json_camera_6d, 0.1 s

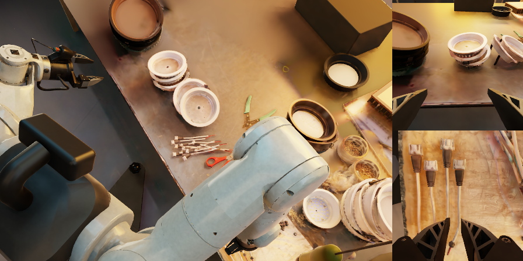R 148 338 936, 2 51 86, 81 -51 28, 14. L -346 -203 1067, 72 -8 69, 49 77 -41, 80. Camera 1019, 0 -46 -89
{"right": {"position": [0.148, 0.338, 0.936], "rotation": [-0.584, -0.691, 0.426, 0.811, -0.513, 0.281], "gripper": 0.014}, "left": {"position": [-0.346, -0.203, 1.067], "rotation": [0.496, -0.637, -0.591, 0.490, 0.767, -0.414], "gripper": 0.080}}

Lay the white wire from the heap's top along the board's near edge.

{"right": {"position": [0.138, 0.313, 0.900], "rotation": [-0.571, -0.714, 0.405, 0.821, -0.507, 0.263], "gripper": 0.047}, "left": {"position": [-0.346, -0.203, 1.067], "rotation": [0.496, -0.637, -0.591, 0.490, 0.767, -0.414], "gripper": 0.080}}
